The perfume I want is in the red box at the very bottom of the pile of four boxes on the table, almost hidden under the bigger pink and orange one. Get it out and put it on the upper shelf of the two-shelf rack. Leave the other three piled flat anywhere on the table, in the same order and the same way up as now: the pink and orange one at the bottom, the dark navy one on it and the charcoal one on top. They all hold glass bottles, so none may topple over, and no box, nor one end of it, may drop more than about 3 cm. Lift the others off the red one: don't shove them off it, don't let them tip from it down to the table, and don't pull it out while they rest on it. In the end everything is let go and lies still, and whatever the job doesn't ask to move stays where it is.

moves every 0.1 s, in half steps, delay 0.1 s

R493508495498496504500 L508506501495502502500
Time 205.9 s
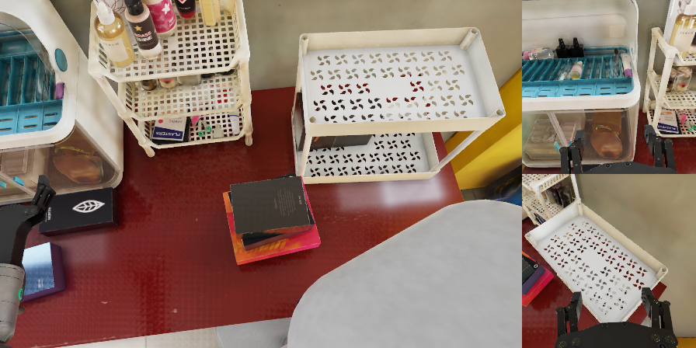C568 R596605343438558553564498577073e650612243 L403638304480524595598500520073e455659183

R486516488499490508500 L514510504488506504500
R477528477497484512500 L525516508482512508500
R471536471496482514500e493486460 L531516513478514510500
R460546460495478517500e490482452 L542522518473520513500
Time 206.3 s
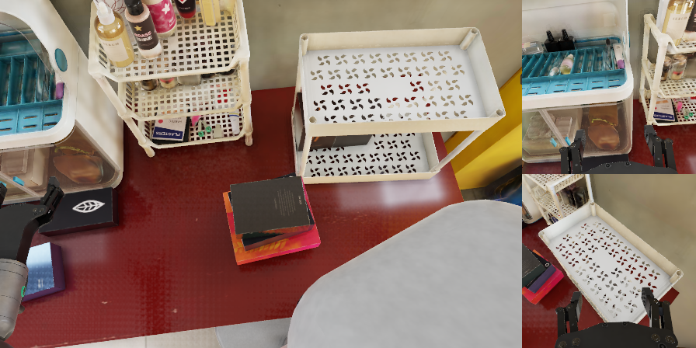C568 R592609339430554547557502582073e648614241 L407641305484533593599505515073e449656183

R455562451493476517500 L552524522470526514500
R447564445493474517500 L555530525468528515500
R443564444495474517500 L558532526468530515500
R444566446496474516495e491492475 L560530527472534516500e415422523
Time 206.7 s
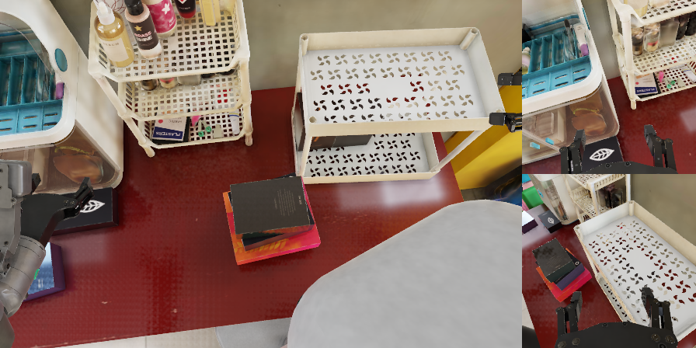C568 R582620329417547531540510591073e646613233 L418647309497551586599515495073e435647185

R444568446496476516495e495484481 L560532527473534517500e418416531
R448574448494480510495 L557536524473536517494
R448576452494480508500 L561534521474538515494
R449574457497482507500 L557532519479538515495
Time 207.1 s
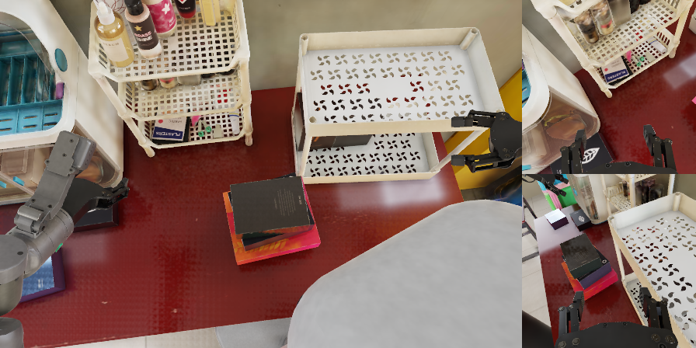C568 R571634319409539516523515596067e645613230 L431654314512568573592521466070e421633192

R450574460497484507500 L559532520481540514500
R452574460498486506500e508496516 L558534518482540512500
R454576466499486502500e512494522 L558534516485542511500
R458580465498488499500 L556536512485544509500
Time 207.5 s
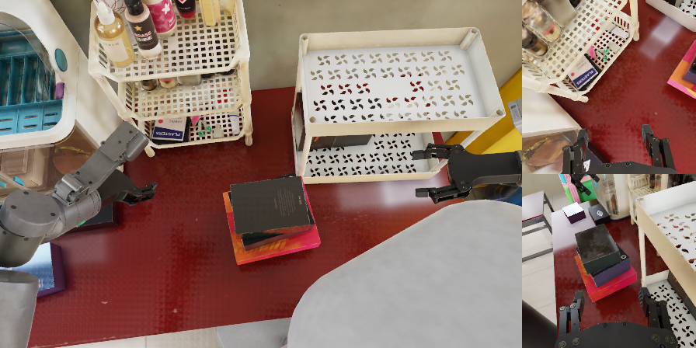C568 R561650311407536506512516598067e645613232 L443662317524579557575522438066e415626204

R459578468500492500500 L554538510485544509500
R460576470502494496495 L552538506488544508500
R461574473502496494495 L550540504491544507500
R461570473503498493500 L544542499491544505500e499482545
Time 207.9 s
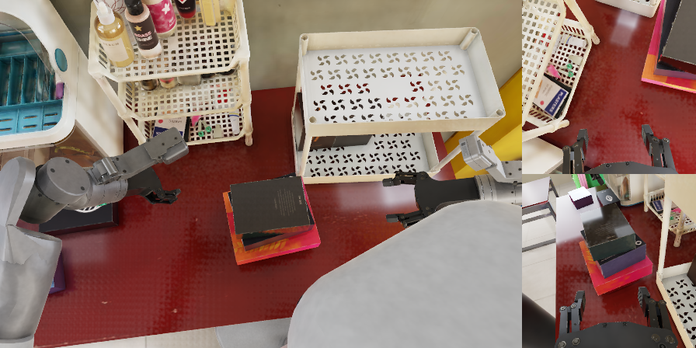C568 R553666305408539502508514599064e646615235 L454670318535585540549519415066e414624216

R463570474504500491500 L543542496492544503500e499480545
R462564476505502489500 L534542492495544502500
R461560475505504489500 L534540492496546500500
R464552478505506487500 L527540492496544498500
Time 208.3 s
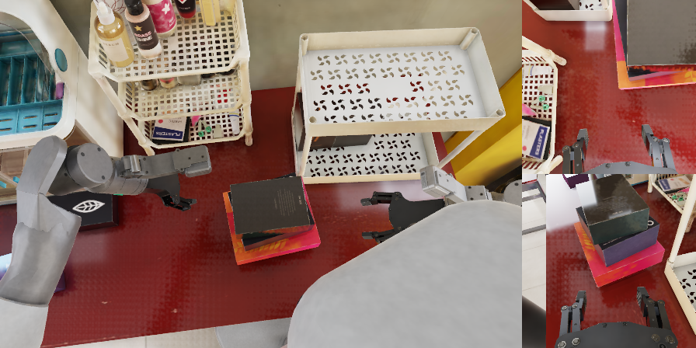C568 R546682301412547504510510599062e646618237 L463678317544587523518516403066e415622225

R465544479506508485500 L525538493499540497500e505484541
R469530485507508488500 L518532494499534497500e501476535
R474522489506508490500 L510526496498528499500
R480514496504508491500 L507516499499520497500
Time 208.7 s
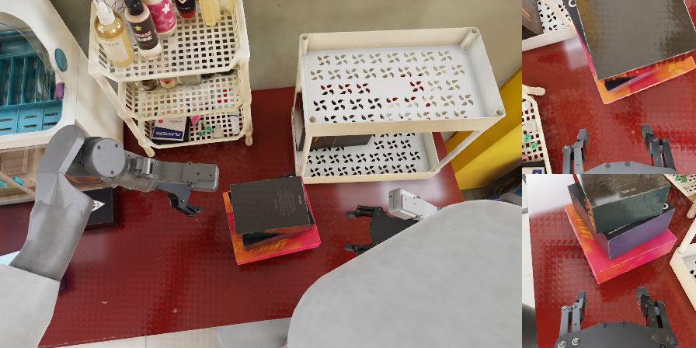C568 R540691298418556512517503599062e644620235 L468685316550586508490515402066e416621232

R484506498503506493500 L507514499501516498500
R491502501 L502506501501508498500e499480513
R496498500 Le496478509
L493502501
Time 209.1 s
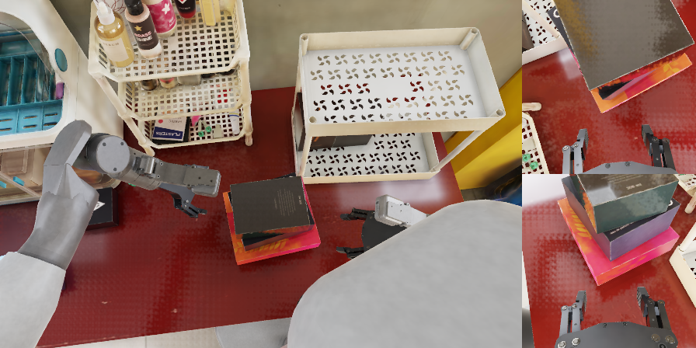C568 R538692297421559516520500598062e643621234 L470687315552585504481516403066e417620235

hold
hold
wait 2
R496508500 L502510501
R492516499 L506522502
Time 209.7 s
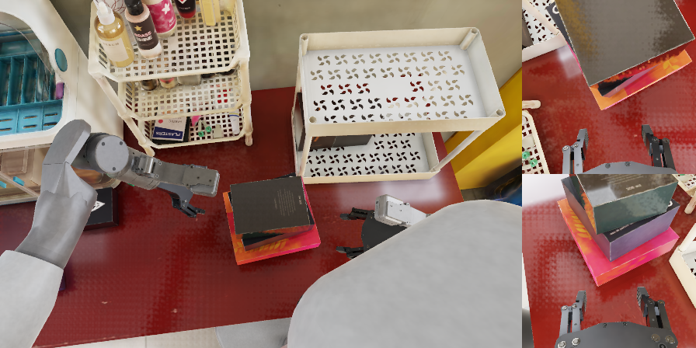C568 R538692297421559516520500598062e643622234 L469688316552585504481516403066e417619236

R486528496 L512538503
R480536496 L514548504e507496520
R474540500 L519556501e507494520
R470540500 L518556499
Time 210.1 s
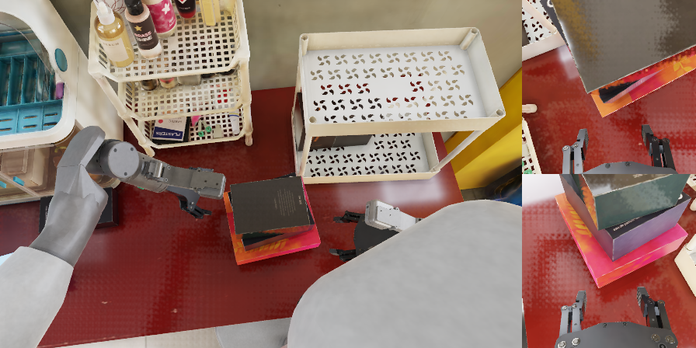C568 R535698297421559516520500598062e642626236 L472695317552585504482516403066e418620238

R471534503 L522548494
R472530506 L523540492
R475522509 L523530492
R476518510 L521522491
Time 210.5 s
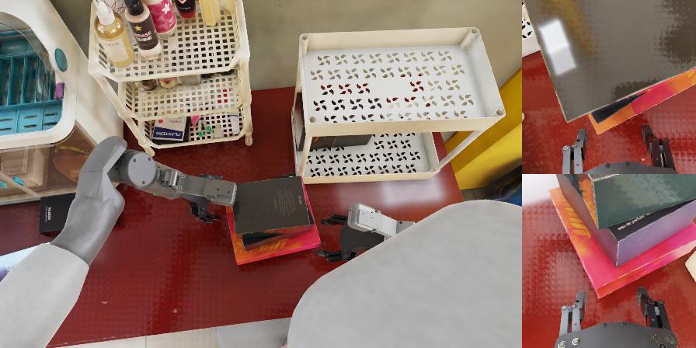C568 R529705298421559516520500598062e638634238 L476704316552585504482516403066e420622240

R482510508 L519514491e500492506
R484506506 L517508490e498488506
R489500506 L513502490
R491494505501498503500 L515498491498502499500
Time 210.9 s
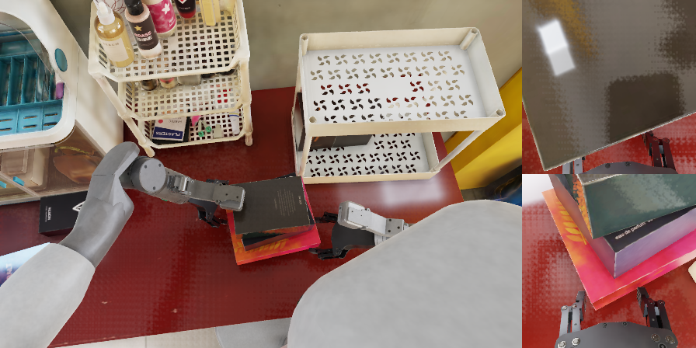C568 R526707299421559516520500598063e636638240 L479706315552586504482516403066e420621241

R490490504 L519498491499504497500
R490486504502500505500 L524496488498506495500
R487482505504500506500 L525494491500506496500
R484478506503500508500 L526492496500504494500
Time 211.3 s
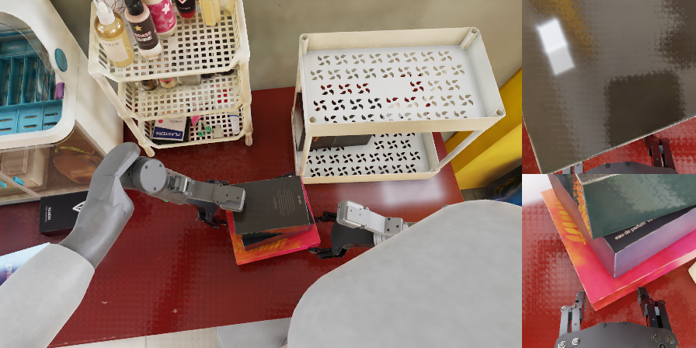C568 R526707300421559516520500598063e636638240 L479706315551586504482515403066e420621240

R482474506503500508500 L526488496500504494500
R481468505503498508500 L528482496500504494500e499488508
R483458504503498508500 L528472496500504494500e495482507
R483448504503498508500 L528462496500504494500
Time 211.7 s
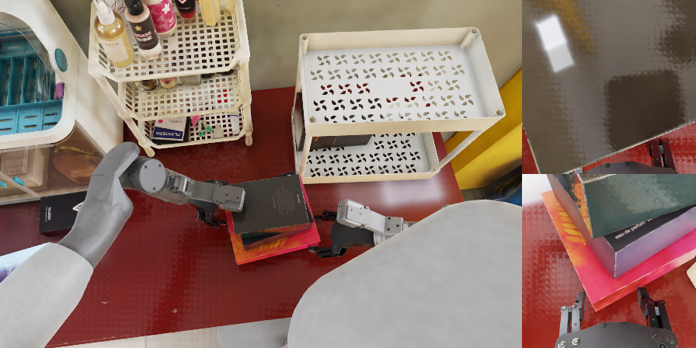C568 R525705300421559516520500598063e636638240 L479706315551586504482515403067e420620241

R485448500504498506500 L528458494500506494500
R485452500502498505500 L528458494500506494500
R487464501501500507500 L529470497500504494500
R487474501501500507500 L529480497500504494500
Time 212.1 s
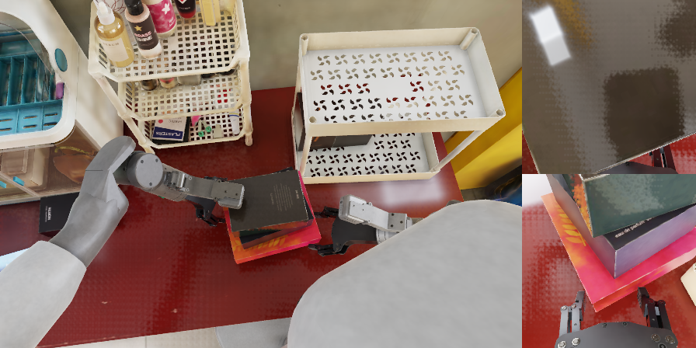C568 R525700300421558516520499598063e637636240 L478701314551586504481515403067e419617240

R487480499502498505500 L530486495500504494500
R487480501502498505500 L528486496500504494500
R487480501502498505500 L528486496500504494500
R485480500504498506500 L528486496500504494500
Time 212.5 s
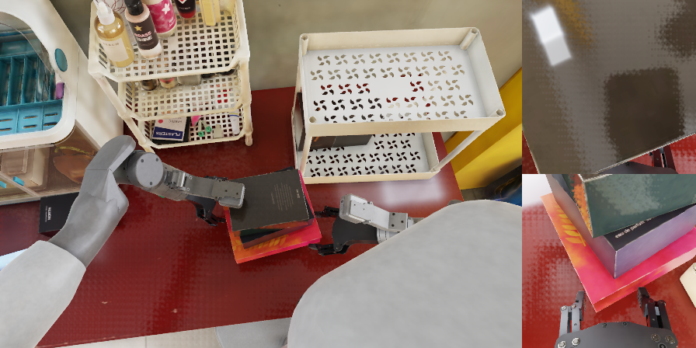C568 R525700300421559516520500598063e637636240 L479700314551586504481515403067e419617240

R485480500503498508500 L528486496500504494500
R485480500501498507500 L528486496500504494500
R487482499501498507500 L529486497501504492500
R487482499502498505500 L529488497501504492500
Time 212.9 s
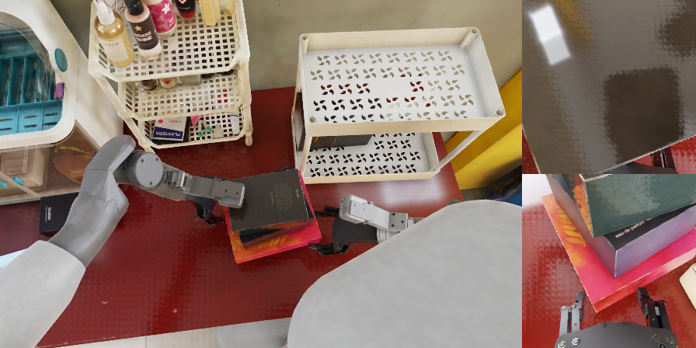C568 R525699300420558517520499598063e637636240 L478700314551586504481515403067e419617240

R487482499 L529488497500504494500
R487482499 L528486496500504494500
R486482498502498505500 L528486496500504494500
R477482497502498505500 L520486493500504494500
R471480497502496505500 L511486489500502494500
R456478497501492507500 L496486483500498494500
R448478496501490507500 L486488481501496492500
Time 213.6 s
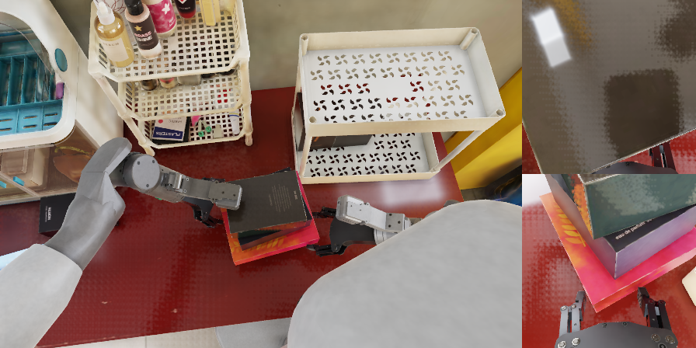C568 R523700300421559515518499598063e636638241 L476700313551586504483515403067e418616238

R438480494503488508500 L475488477501494492500
R430480492501486507500 L468488474502492494495
R421480491501484507500 L457486469502490494495
R415478491501484507500 L452486469502488494500
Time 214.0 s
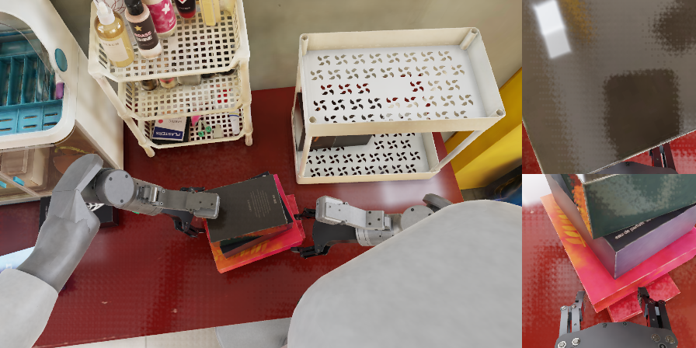C568 R513700298420559509511499599064e631645247 L465700308550586508490515402067e414615229

R413480490501482507500 L448488468502488494506
R411480489501482507500 L448488470502488494500
R411478489501482507500 L448486470502488494500
R410478488501482507500 L449486472502488494500
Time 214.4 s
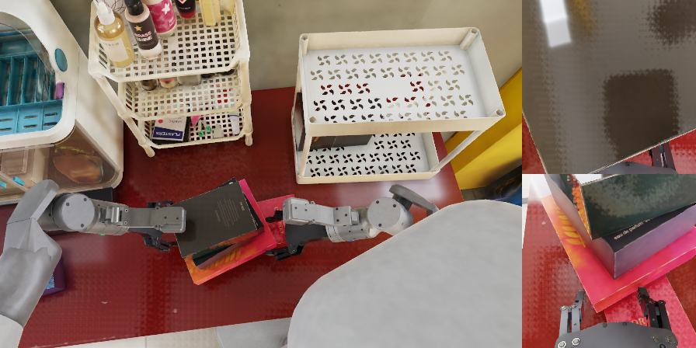C568 R499700296419559500500500600064e622654256 L450700301549586513501515401067e411612218

R410478488501482507500 L449488472502486494500
R408478486501482507500 L447490471503486493500
R408478486501482507500 L446488473503488493500
R408478486501482507500 L445488475504488495500
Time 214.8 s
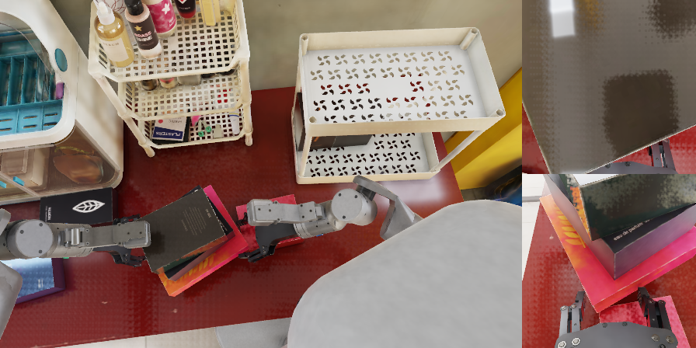C568 R483700295419559491488499599064e609660265 L435700293548586519512515402066e410609208

R407478485500482506500 L445488475504486495500
R406478482500482506500 L445490475502486494500
R405480484501482507500 L445494477504486495500
R406484482501482507500 L446498480504488495500
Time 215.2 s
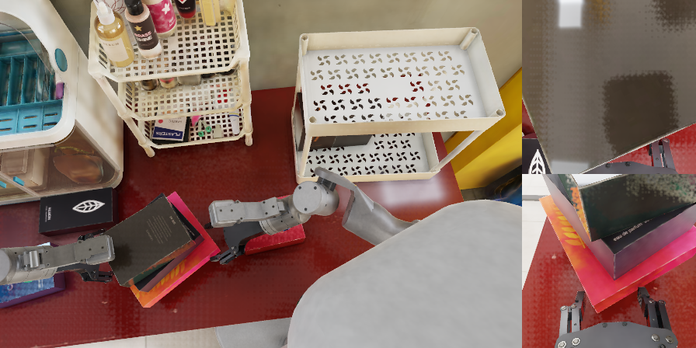C568 R468700293421559482478499597064e595664273 L419700286545586524523515404066e410607201

R418504483500484506500 L457518484504490495500
R431520484500486506500 L470536490504492495500
R454532485498490504500 L493546497502496494500
R472532488498494504500 L508544506
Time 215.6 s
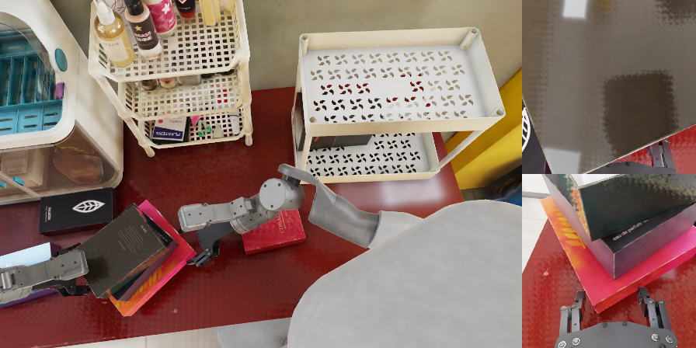C568 R455706292422558475469499595064e582664278 L408706280543586529531516406066e410608199

R482524490500498506500 L518536514
R483516489500498506500 L520528515
R484508487e494496510 L519520512e503522508
R486502488e496496514 L519514512e505520504
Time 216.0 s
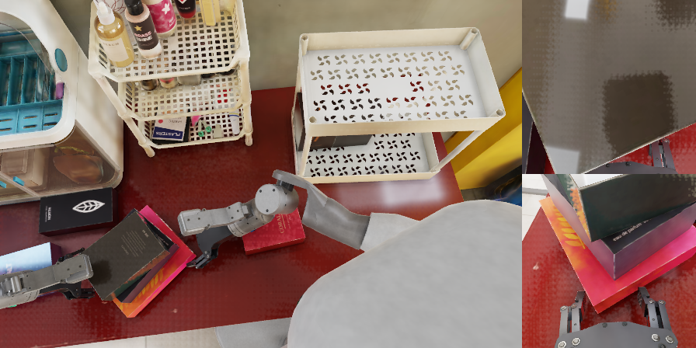C568 R454714292423558475469499595064e579664278 L407715280543586528532515406066e410611203

R490496492500496504500 L522506514
R492496492499498502500 L522502514503502497500
R492496492 L519500512
R493498491 L520500510
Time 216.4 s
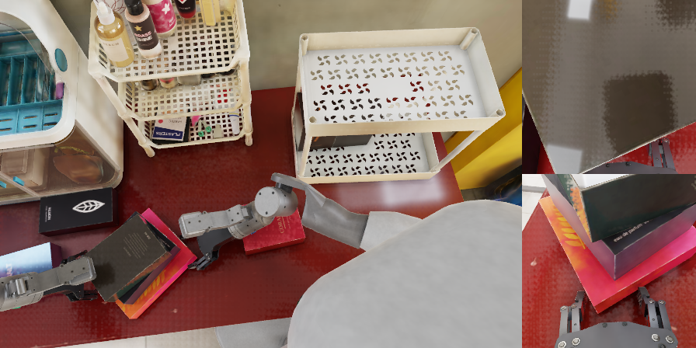C568 R454717291423559475468499595064e580663280 L407717279543586528532515407066e411614203

R491494490 L518498510
R491490490 L518498510
R491490490 L518498510
R491490490 L518498510
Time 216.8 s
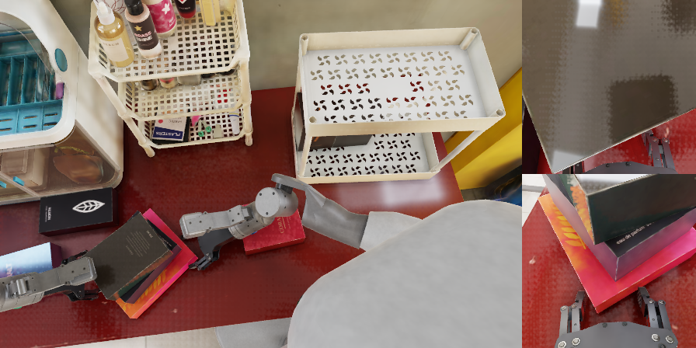C568 R454718291423559475468499595063e580663280 L407717280543586529532515407066e411614203

R491490490 L518498510
R491490490 L518498510
R491490490 L518498510
R491490490 L518498510
R491490490 L518498510
R491490490 L518498510
R491490490 L518498510
R491490490 L518498510
R491490490 L518498510
R497496492498500499500 L508498508501502498500
R501502492 L498498506500500500500
R514496493 L488492504
R524490495 L480486502
R539478505 L473466493
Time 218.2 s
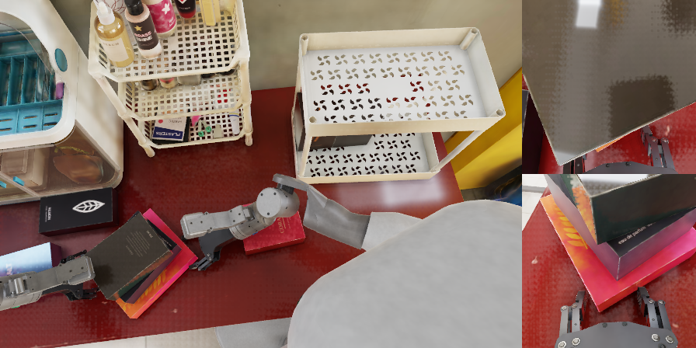C568 R456717291423559475468500595063e581663280 L406717280543586529532515406064e411613203

R550470516 L474448485
R557458519509500495494 L476424475508500497500
R560452518519500491494 L483410469516502494500
R560446516525498491483 L501398461518502492505
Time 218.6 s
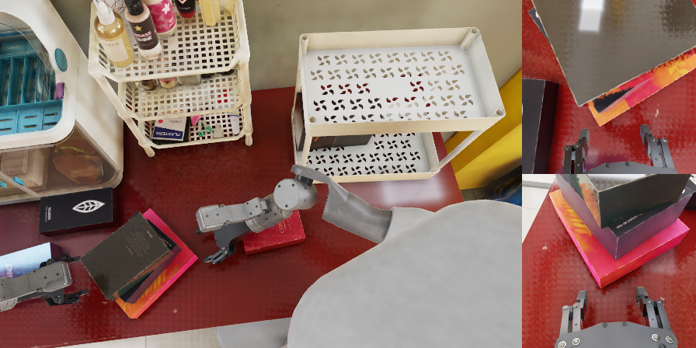C568 R465710294425562477469496595059e591662281 L401705276545583531532518407063e411608197

R564446512526496489486 L521390461520504493500
R571454512526494489480 L548394472519504495490
R576458514525492491486 L569402485519504497495
R584472516523490492481 L594420504515504500500
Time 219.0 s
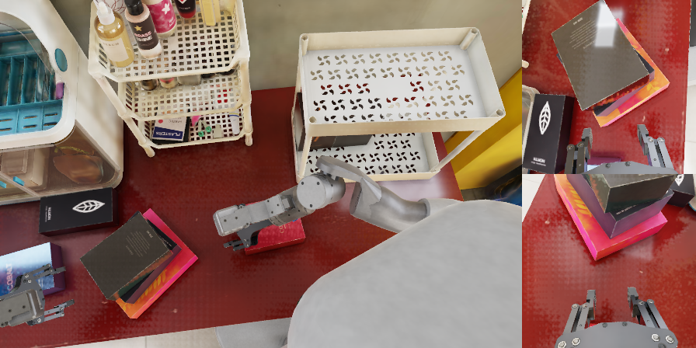C568 R479699298430570488465481592036e603658285 L407684269550576541531529409055e414599181

R588478517523490492488 L607436514514504502500
R590490522523490492483 L617462525513506501495
R587496519519490495489 L619482532510504502495
R587506521518490494489 L621502537507504503494
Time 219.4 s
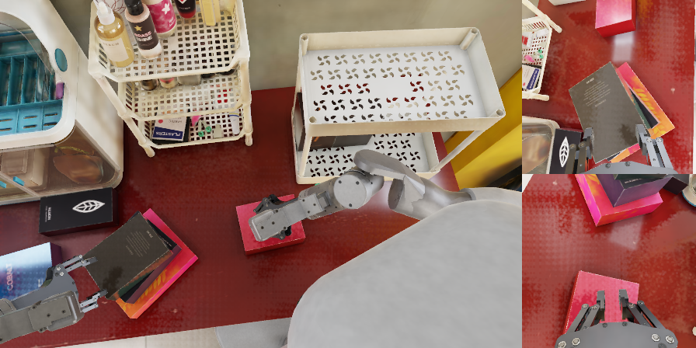C568 R496695302433574495458468585015e618649288 L428673274549572548530538412052e419593172

R586512518515490495494 L619518537507504505500e490500518
R581516519512490496492 L616534538505504504500
R579520518510490496500 L616546538503506503500
R573524517510488496500e547450487 L609558539502506505500
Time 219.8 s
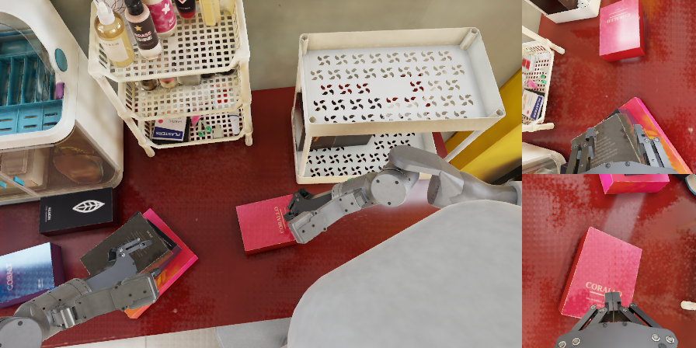C568 R511696306435576498451460577000e632638287 L450678283546572551527544414047e417595176

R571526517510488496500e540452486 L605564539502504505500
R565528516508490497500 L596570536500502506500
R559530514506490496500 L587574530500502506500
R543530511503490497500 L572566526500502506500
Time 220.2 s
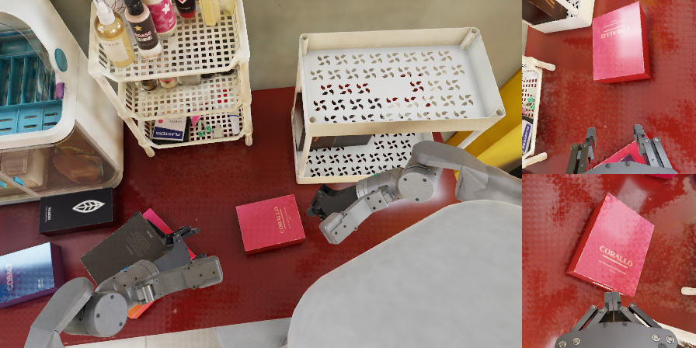C568 R524700310436576498444455569000e640628285 L469691291542574552523547415047e412607189

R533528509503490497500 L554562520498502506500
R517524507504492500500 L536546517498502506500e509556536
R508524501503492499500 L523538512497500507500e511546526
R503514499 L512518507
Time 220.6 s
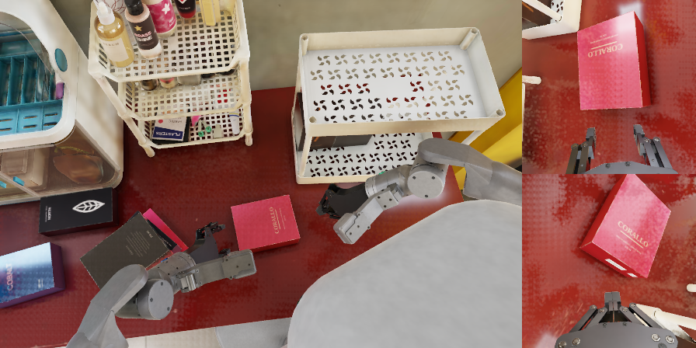C568 R529704312436577497440453564000e641625286 L478702295540576551520547414047e412618200

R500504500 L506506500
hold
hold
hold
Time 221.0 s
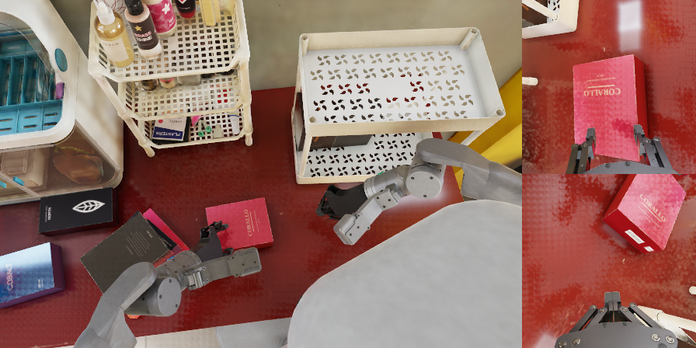C568 R529706311436577496439453563000e641626286 L480704296538577551520547414047e413621201

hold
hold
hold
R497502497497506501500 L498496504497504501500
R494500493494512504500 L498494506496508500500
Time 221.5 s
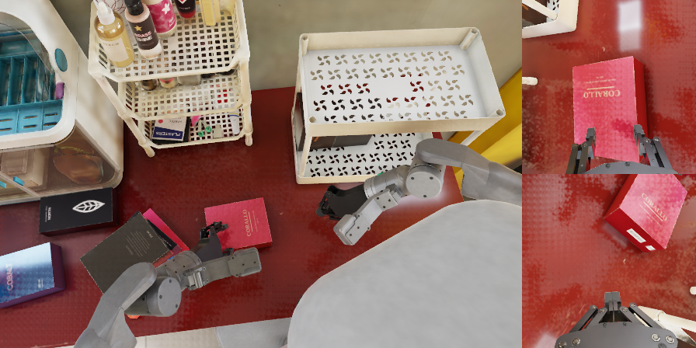C568 R529706311436577496439453564000e641626285 L479704296538578550519546413047e413621202

R487498484491518507514 L494488515496512500500
R485498483489524506509 L492486518493514501500
R480498476484530508517 L488482523490518502500
R477496473482536512510 L487482527488522502500
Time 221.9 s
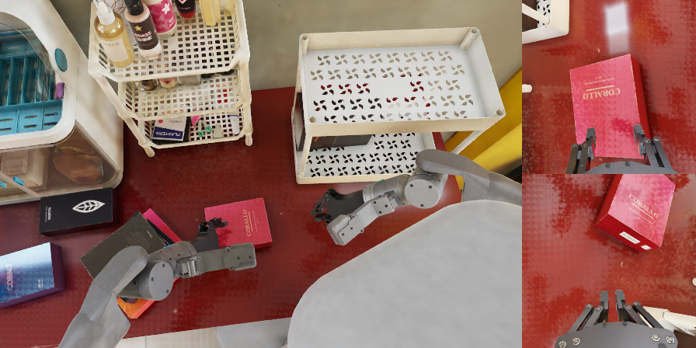C568 R526706309433574501452456575011e641628282 L479703297542581541510541409047e413621206

R474498470479540513520 L481484531488524502500
R474500468480540511515 L478486532488524502500
R474500470480540511522 L475490533488522502505
R471500471479540513515e486542425 L475494533488520502505
